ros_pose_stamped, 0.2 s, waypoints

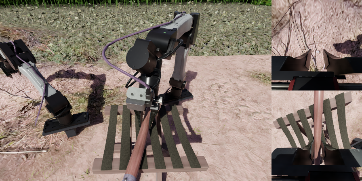R -291 19 288, -54 34 -77, 56 83 -3, 26. L 538 662 139, 62 40 -67, 55 -84 1, 45. Camera -545 139 623, 76 -27 -59, -33 -94 0
right_pose: {position: {x: -0.2915, y: 0.0187, z: 0.2875}, orientation: {x: -0.281, y: -0.899, z: -0.085, w: 0.325}}
right_gripper: {position: 0.0259}
left_pose: {position: {x: 0.5381, y: 0.6624, z: 0.1387}, orientation: {x: -0.876, y: -0.263, z: -0.389, w: 0.111}}
left_gripper: {position: 0.0454}

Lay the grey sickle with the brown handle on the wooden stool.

right_pose: {position: {x: -0.2928, y: 0.0184, z: 0.2959}, orientation: {x: -0.281, y: -0.897, z: -0.086, w: 0.330}}
right_gripper: {position: 0.0332}
left_pose: {position: {x: 0.5379, y: 0.6624, z: 0.1386}, orientation: {x: -0.876, y: -0.258, z: -0.391, w: 0.109}}
left_gripper: {position: 0.0453}
